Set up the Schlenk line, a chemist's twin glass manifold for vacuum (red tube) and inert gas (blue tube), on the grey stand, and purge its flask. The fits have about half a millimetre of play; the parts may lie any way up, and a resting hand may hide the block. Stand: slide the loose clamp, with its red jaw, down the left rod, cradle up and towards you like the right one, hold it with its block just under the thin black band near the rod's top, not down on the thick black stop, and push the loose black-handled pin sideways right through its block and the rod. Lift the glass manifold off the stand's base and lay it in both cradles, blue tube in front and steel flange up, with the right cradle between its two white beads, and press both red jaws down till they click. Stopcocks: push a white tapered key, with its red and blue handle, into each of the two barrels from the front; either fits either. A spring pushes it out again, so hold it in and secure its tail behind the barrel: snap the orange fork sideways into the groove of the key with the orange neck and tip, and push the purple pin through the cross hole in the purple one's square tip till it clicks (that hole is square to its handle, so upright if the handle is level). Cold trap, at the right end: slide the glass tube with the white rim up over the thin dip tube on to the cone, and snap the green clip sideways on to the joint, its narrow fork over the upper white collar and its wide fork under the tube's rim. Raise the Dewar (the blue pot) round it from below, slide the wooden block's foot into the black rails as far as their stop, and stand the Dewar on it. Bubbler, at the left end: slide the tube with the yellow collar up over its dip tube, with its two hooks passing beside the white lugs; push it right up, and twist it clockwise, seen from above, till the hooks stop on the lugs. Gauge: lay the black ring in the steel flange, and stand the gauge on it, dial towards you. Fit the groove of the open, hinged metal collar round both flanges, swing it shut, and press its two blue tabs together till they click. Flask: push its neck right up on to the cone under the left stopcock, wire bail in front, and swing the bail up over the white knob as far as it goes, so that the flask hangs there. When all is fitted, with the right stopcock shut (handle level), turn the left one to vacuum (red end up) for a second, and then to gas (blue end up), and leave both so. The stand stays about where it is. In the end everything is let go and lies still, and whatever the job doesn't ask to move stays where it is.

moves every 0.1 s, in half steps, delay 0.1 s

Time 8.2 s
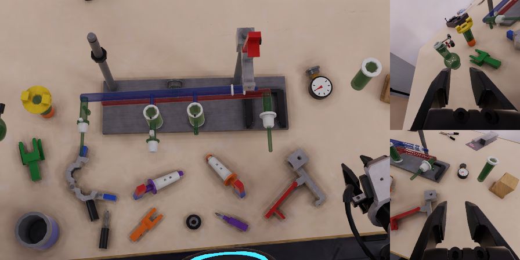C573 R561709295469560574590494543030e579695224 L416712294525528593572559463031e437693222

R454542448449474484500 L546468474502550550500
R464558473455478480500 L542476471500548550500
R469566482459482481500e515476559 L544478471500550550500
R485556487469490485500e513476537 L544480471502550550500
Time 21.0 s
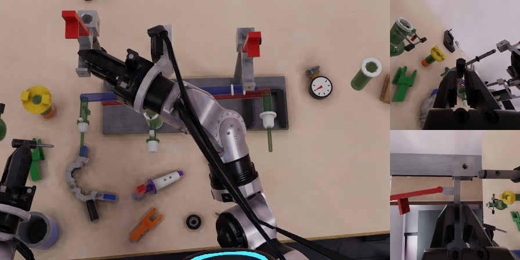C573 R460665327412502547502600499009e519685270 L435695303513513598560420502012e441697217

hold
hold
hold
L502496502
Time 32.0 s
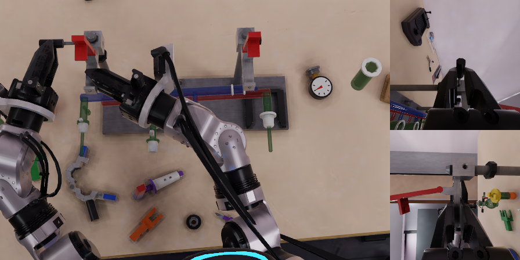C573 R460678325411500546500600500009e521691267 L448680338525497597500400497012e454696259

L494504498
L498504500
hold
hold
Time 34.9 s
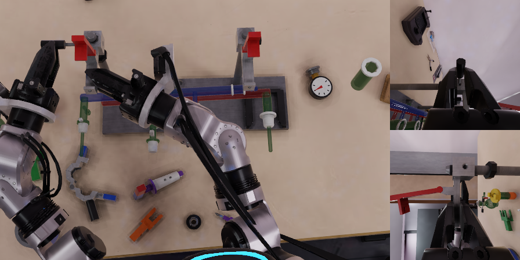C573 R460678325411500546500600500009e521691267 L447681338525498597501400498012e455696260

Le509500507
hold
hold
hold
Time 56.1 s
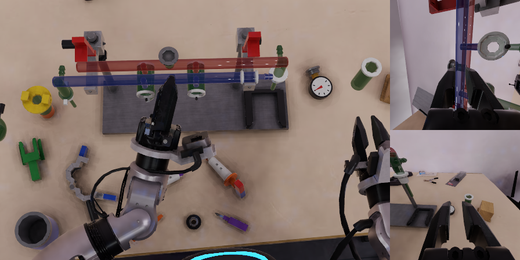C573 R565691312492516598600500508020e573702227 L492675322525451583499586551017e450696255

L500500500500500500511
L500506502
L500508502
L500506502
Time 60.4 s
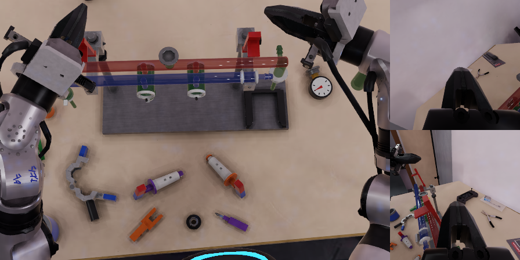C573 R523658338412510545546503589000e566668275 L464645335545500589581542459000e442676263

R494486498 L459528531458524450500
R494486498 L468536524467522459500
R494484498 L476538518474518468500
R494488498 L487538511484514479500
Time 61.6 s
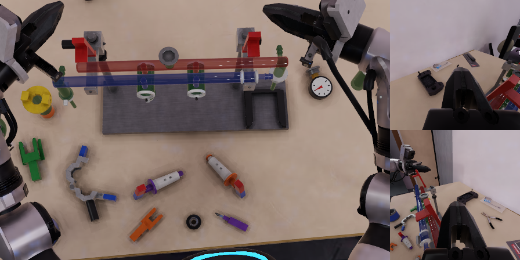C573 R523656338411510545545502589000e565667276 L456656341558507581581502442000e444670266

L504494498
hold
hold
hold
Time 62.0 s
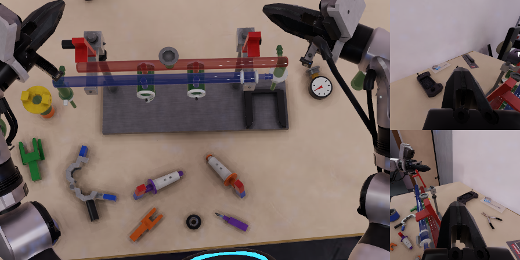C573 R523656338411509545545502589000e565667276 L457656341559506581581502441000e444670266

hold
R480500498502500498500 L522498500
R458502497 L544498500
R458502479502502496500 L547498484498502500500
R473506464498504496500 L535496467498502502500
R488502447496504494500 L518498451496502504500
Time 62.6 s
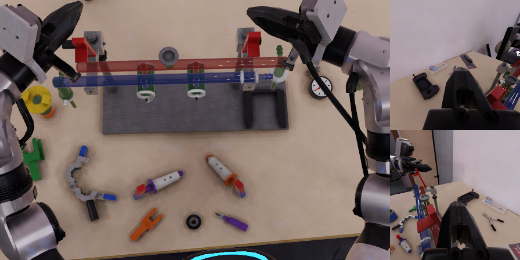C573 R517657337412512546546499589000e565669276 L463656339560507580580502440000e444673266

R497500442496506494500 L507500440494502504500
R493510433494502494500 L507508436494504504500
R491516433494502494500 L505516436492504503500
R493526439493502491500 L507524440492504503500
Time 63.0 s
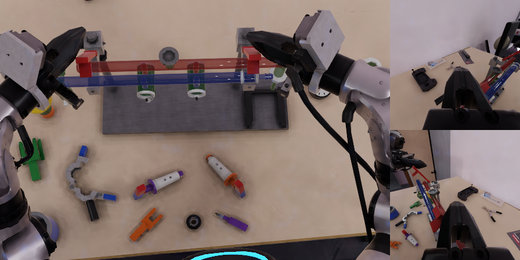C573 R517660327416518551552498585000e570674271 L464658328559513580580503441000e441678260

R496534446493504491500 L506530444492504505500
R499542458493504491500 L504540452494504506500
R501544468493504493500 L501546458492504505500
R500540478494504496500 L500544470492502503500
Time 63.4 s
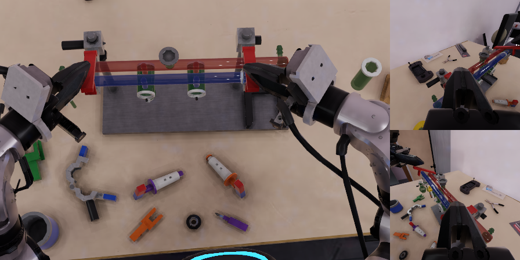C573 R516666320419524553554498584000e572679268 L465664320560519578579503439000e438682255

R501536484494504496500 L500538480494502502500
R503528490494504496500 L497534488494500502500
R502526494494502498500 L494530494
R504526496 L494524498
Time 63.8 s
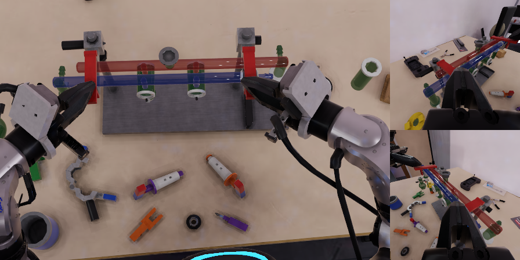C573 R516669318420525554556497583000e573681266 L466669316561521576578504437000e438686251

R504530498494500498500 L494528500
R504528498494500498500 L494530502492498499500
R504520502 L492528501492498499500
R504520502494502498500 L492520503
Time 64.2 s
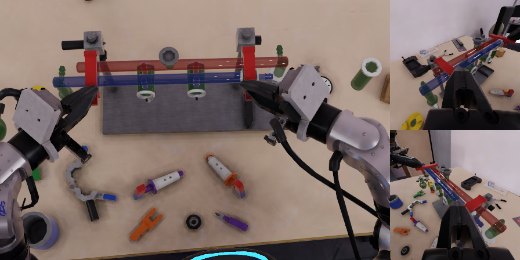C573 R516671317419525553555497584000e573682266 L466671316562521576577503436000e438687250

R506520502494504498500 L490520503494496500500
R506514500492504497500 L490514503494496500500
R506504500492502497500 L490506503494496500500
R506490500492502497500 L490490501492496499500
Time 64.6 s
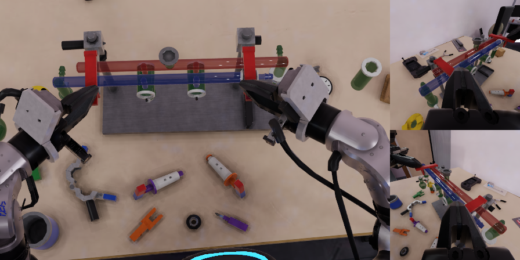C573 R516671317420526554555497584000e573682266 L466670316562521576577504436000e438686251

R506474500 L490474501494496500500
R508480501 L490480501496496500500
R510496503 L492498501494496498500
R508504503 L492508501494496498500
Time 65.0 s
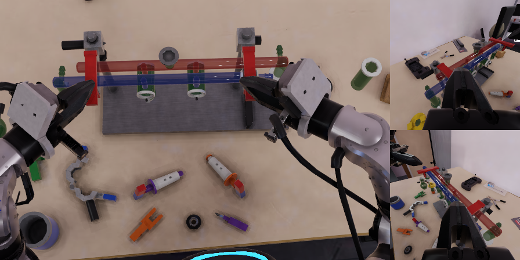C573 R515667317420527553554498584000e572679268 L466666316561522576577504437000e438684253

R508504503 L492506503
R506504502 L492506503
R506502502 L492504503
R506502500 L492504501
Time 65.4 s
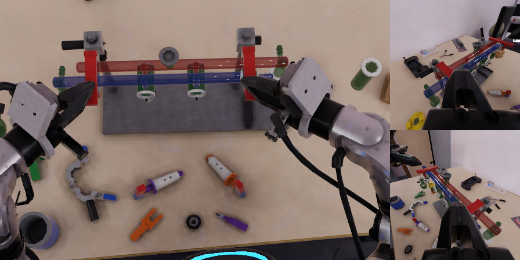C573 R516667317420527553555498584000e572679268 L466667316561523576577502437000e438684253

R504504500 L494504502
L496502502
hold
hold
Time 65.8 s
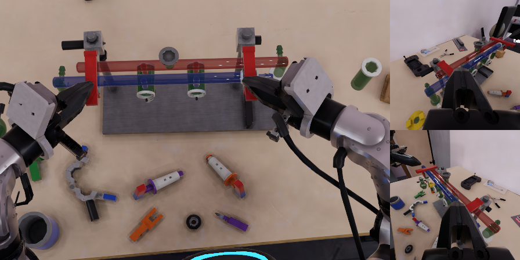C573 R516667317420528553555499583000e573679267 L465667316561523576578502437000e437684252

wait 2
R513496491 L487496485500500500540
R528490482 L476492470500500500540
R543488469500502500500 L461500457498496502534
R549486464 L456506452496492502514
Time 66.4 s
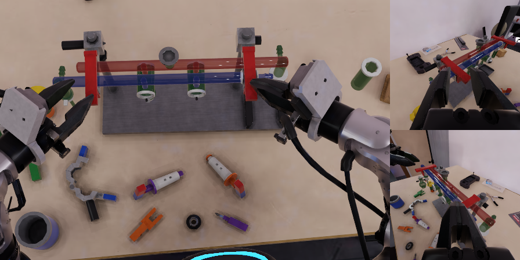C573 R521667315421528555557499582000e575680264 L461668313559524577580501439042e436684249

R566510473508522503500 L444548467488478503500
R579532486514544505500 L439580483479468506500
R583540495518554505500 L436598495473462506500
R583530497520554504500 L434598501471460506500
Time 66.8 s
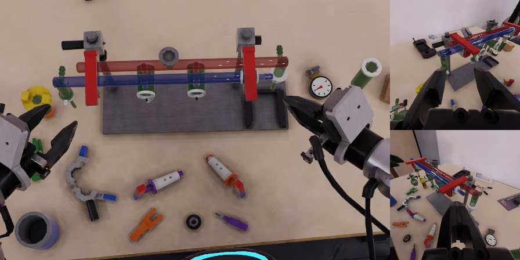C573 R532673312431527567570500572000e579686255 L452678308548533581587496450045e435688242

R590536501518558503500 L433604505465456505500
R598544502516562503500 L431612505459450505500
R598544502514562503500 L434612501453446506500e509510511
R594542502512558501500 L436604497451446510500e512508525
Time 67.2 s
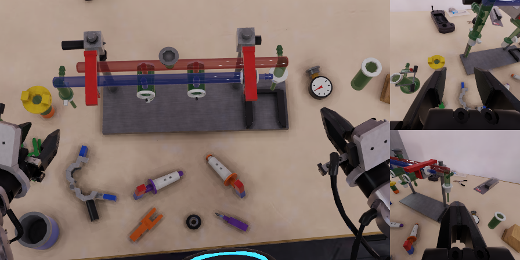C573 R548683312459520589591499542000e577697240 L440696309523552582597491478045e437692240

R576536500508548501500e479524442 L450588492451450510500
R558530499506538500500 L455580490453450510500
R536522499504526500500 L469564487459462507500
R528520500502520500500 L479548488468472503500
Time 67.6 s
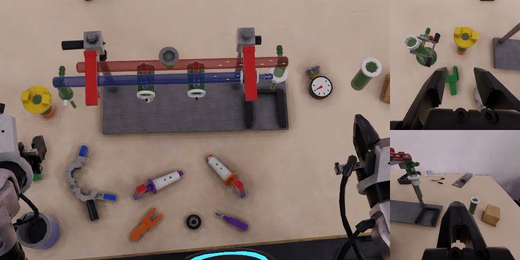C573 R562689312486516598599500515000e573702230 L430711308493573568599497513045e438692245

R514514499500510500500 L485530491478480502500
R504510498 L489522493482486501500
R498506498 L496512496490492499500
R498506498 L500506498
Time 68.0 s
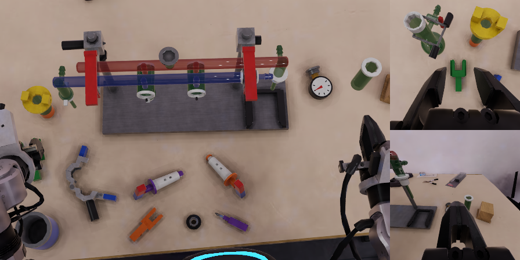C573 R565691312492515599600501508000e571704229 L427716307484582555597501526045e439690248

R498506498
R498504498
L502498502
L502498502
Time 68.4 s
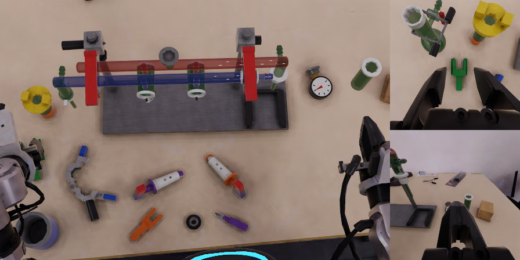C573 R565691312492516598600500508000e571704228 L427717307484583554596501527045e439690249

hold
hold
hold
L500514502
L500528504504500500500
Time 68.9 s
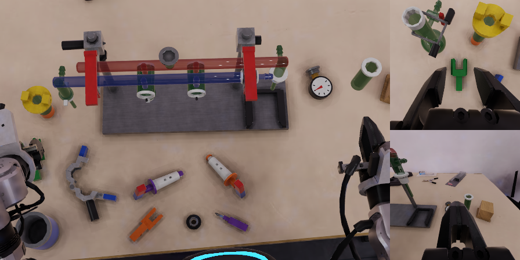C573 R565691312492516598600500508000e571704228 L427717307484583554596501526045e439690248

L496534506
L493520507e487494483
L493514507e487488487
L500520504
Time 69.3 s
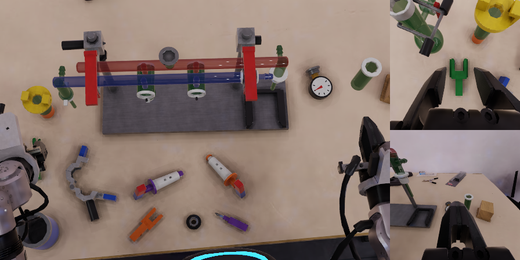C573 R565691312492516598600500508000e571704228 L427721308483581556597502526045e438690246

L504524502
L500520502
L496516502
L496516502
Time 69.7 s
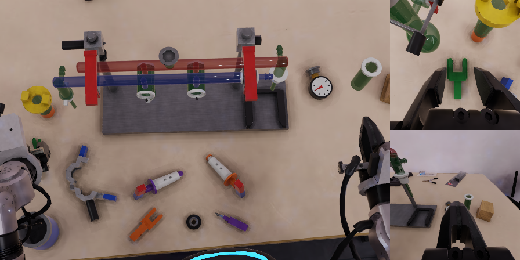C573 R565691312492516598600500508000e571704228 L428725308485581556597500526045e437690244

L496516500
L496514500
L496510500
L496506500
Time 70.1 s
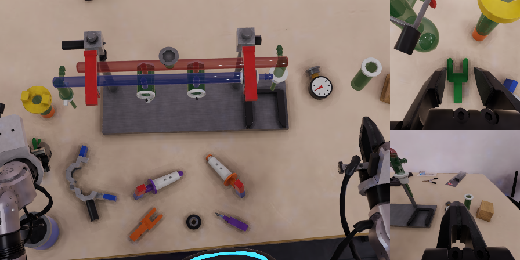C573 R565691312492516598600500508000e571704228 L428727309485581556597500526045e437690244

L496504500
L496502500
L496502500
hold
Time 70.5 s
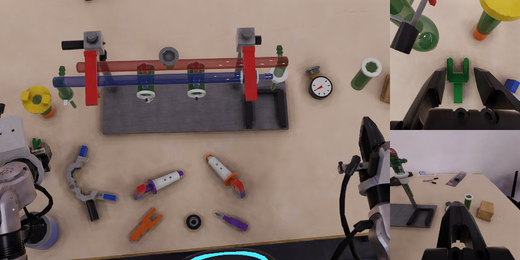C573 R565691312492516598600500508000e571704228 L427727308485582556597500526045e437690244

hold
L498500500500500500460
L498500500500500500460
L500498500500500500470
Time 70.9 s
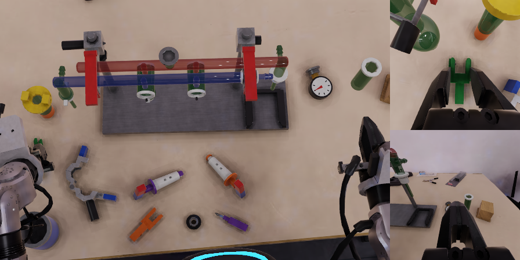C573 R565691312492516598600500508000e571704228 L427727308484582555597501526030e437690244

L500500500500500500472
L500500500500500500472
L500500500500500500472
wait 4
L500484500
L500468500
L500448498
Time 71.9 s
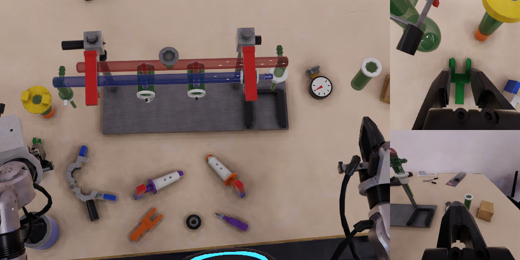C573 R565691312492516598600500508000e571704228 L426725308483582555596501527029e437689245

L502436498
L502456496
L502482496e490484497
L500498496e491488491
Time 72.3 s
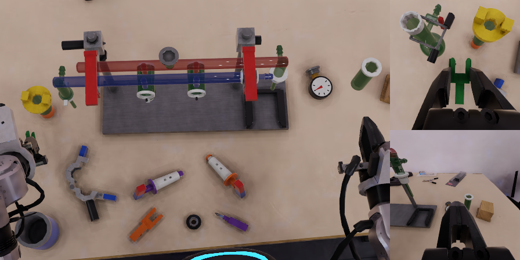C573 R565691312492516598600500508000e571704228 L426717308483581556596501527029e436687247

hold
L504504500
hold
hold
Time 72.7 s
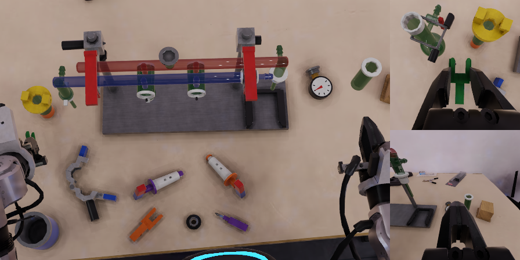C573 R565691312492516598600500508000e571704228 L426717308484582555596501526029e435686246

hold
hold
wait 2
L530500498508506499490
L560500499514510495490
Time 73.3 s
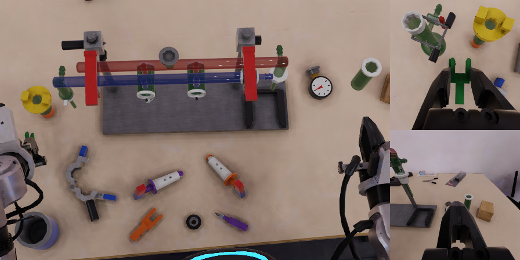C573 R565691312492516598600500508000e571704228 L427718308484582556597501526029e436688245

L594492504527518494490
L610484509533520493490e519542467
L622482508539526495490e521544462
L634482509543532493490
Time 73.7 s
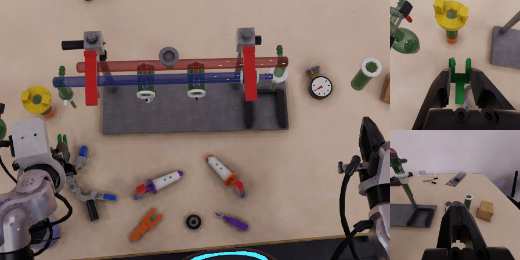C573 R565691312492516598600500508000e571704228 L445718308495572569599494514029e440695240

L640482509544538498490
L633478513546538504490
L635480513541544509490
L637482513537546513490
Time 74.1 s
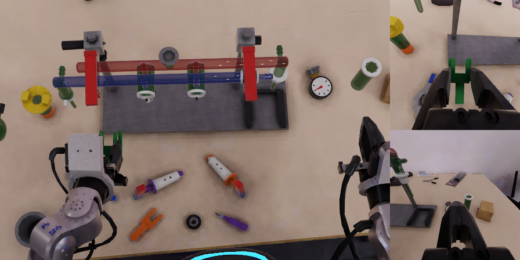C573 R565691312492516598600500508000e571704228 L469716310514553584599492488029e445701238

L639488515527550518490
L641492515516552521490
L633504513502552526490
L624516506490548529490
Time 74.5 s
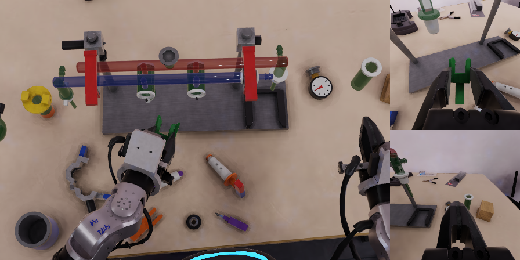C573 R565691312492516598600500508000e571704228 L493712314535544582591506458029e450701247

L623526494475548532490
L628532484465548533490
L627538466457544531490
L620540453456538529490
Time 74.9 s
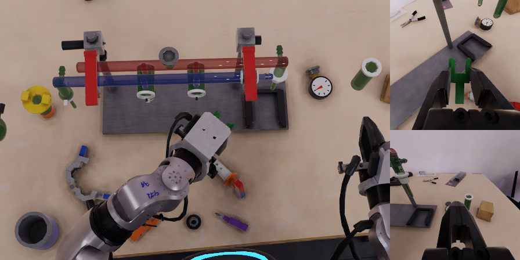C573 R565691312492516598600500508000e571704228 L516714313547562563573513432029e463695263

L613536441458530523490
L610530435462526521490
L583538444473516516490
L557544458481512511490
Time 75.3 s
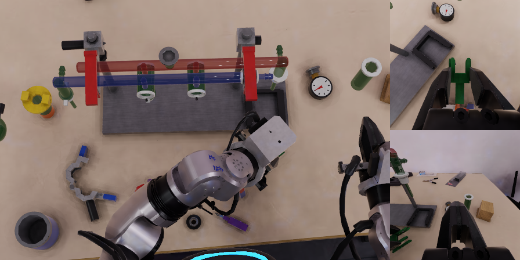C573 R565691312492516598600500508000e571704228 L536718303548579538559503419029e479690269

L528546480492506505490e510496501
L517542491e498500500
L512528495
L515516493
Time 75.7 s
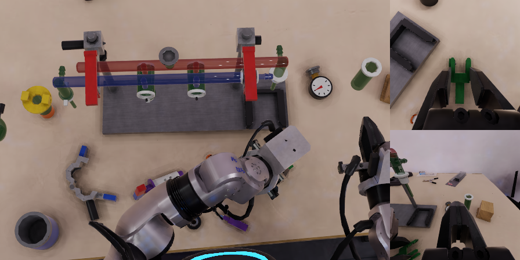C573 R565691312492516598600500508000e571704228 L537726301546582534558501419029e482690270

L510506495
L510502495
L508502495
L506502494
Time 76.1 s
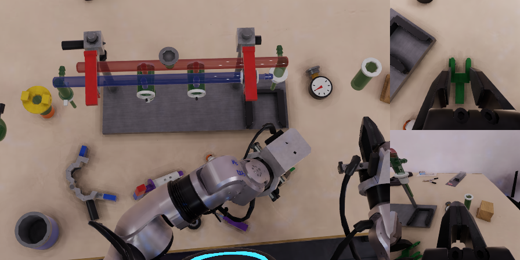C573 R565691312492516598600500508000e571704228 L538727301547582534558501419029e481690269

L506502494
L507502493
L507502493
L504502494
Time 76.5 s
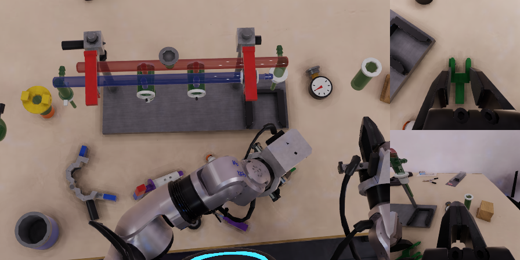C573 R565691312492516598600500508000e571704228 L539727301547581534558501418029e482690269

L502502496
L502502496
L502502496
hold
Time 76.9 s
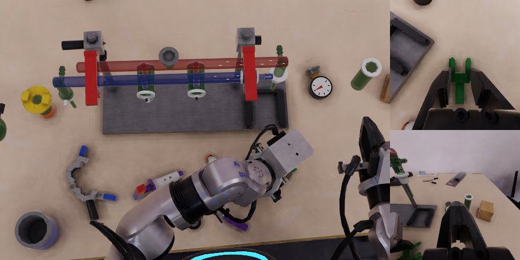C573 R565691312492516598600500508000e571704228 L539727301547581534557501418029e482690269

hold
L500500498500500500514
L500500498500500500514
L500500500500500500511
L504492506
L504492506
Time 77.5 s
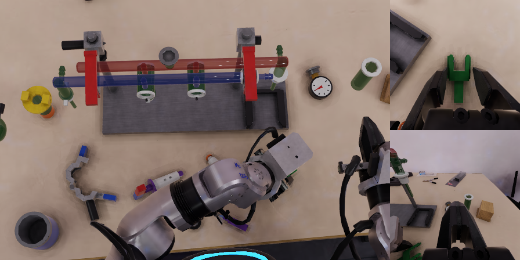C573 R565691312492516598600500508000e571704228 L539729300546582533557501418042e482691269

L502492504
L502494504
L502496502
hold
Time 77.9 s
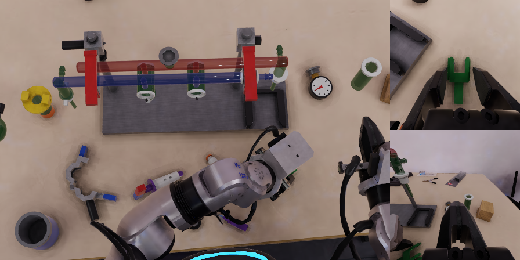C573 R565691312492516598600500508000e571704228 L539728300547582534557501418042e482690269

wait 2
L492482495
L487464491
L477448484
L470440480500500500500
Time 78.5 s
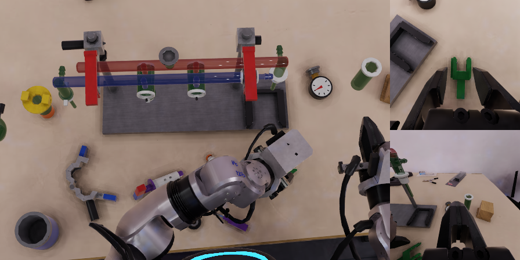C573 R565691312492516598600500508000e571704228 L538724301546581536558503418042e481691269

L433446485508488495500
L400456492519476489500e440550469
L382458497527470484500
L386454493530472482500
